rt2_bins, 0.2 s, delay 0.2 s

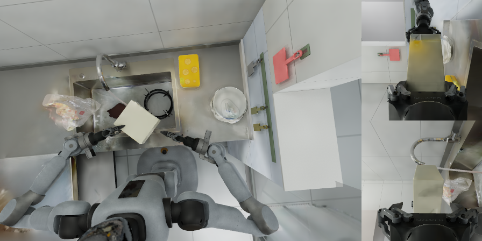R 304 -103 221, 44 90 1, 0 1 -100, 102. L 346 76 217, 26 -97 -1, 0 1 -100, 78. Camera 301 -244 1191, 5 4 -100, -9 -99 -5

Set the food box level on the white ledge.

0 130 133 127 128 128 128 0 128 128 128 128 128 128 162
